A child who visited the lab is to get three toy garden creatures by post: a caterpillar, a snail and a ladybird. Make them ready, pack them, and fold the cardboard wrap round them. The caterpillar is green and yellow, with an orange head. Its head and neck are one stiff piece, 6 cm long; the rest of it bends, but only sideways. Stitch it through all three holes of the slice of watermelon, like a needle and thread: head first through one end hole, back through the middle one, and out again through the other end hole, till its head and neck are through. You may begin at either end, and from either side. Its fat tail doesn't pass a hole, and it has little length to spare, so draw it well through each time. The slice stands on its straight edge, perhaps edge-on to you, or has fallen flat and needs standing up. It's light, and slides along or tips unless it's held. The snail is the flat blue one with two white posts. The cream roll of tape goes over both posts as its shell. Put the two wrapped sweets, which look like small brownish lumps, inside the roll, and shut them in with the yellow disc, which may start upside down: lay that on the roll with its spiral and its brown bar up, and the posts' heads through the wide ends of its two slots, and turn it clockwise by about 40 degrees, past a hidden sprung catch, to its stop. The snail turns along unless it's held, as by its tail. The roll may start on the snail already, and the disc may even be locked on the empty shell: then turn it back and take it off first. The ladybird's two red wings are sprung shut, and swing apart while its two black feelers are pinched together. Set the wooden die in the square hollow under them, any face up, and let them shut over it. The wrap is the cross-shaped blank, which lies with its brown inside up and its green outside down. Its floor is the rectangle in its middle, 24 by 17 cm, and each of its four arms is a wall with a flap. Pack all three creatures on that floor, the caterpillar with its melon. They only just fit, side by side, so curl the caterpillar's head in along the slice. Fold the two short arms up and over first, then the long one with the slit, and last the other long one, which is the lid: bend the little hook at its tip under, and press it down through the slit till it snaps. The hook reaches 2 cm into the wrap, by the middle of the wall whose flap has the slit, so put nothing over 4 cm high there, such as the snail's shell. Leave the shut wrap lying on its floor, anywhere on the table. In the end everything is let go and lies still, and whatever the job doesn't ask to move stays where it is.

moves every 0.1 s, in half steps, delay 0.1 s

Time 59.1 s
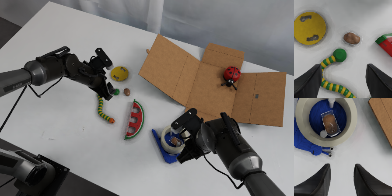C561 R537657297500598521584489553028 L466658355536589527555503416056

R594468445536564508500 L550520513490530507500
R593468443537566510500 L533514505493522503500
R595468442537566510500 L525510502495516502500
R594468440535564509500 L517506499495510502500
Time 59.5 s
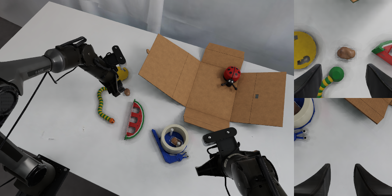C561 R552653286507592538598486516028 L474661358537591518541501409056

R594470440535564509500 L512504497496506502500
R593470438534564507500 L508504494
R595470438536564506500 L506504495
R583472445531556506500 L505504496
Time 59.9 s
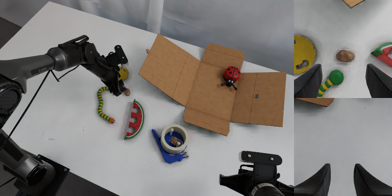C561 R568649275520585549597490476028 L475661358537592516539501408056

R570474455528546505500 L505504496
R548480470521532504500 L505504496
R532484479517522503500 L505504496
R521486488512514501500 L505504496
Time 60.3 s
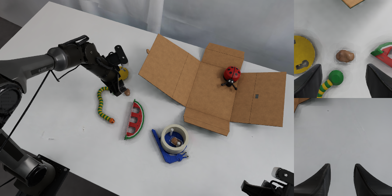C561 R580646267533579552586498450028 L475662358537592516539501408056

R515488493509510500500 L505504496
R506490499509506500500 L503502497
R503490503506502499500
R502490504
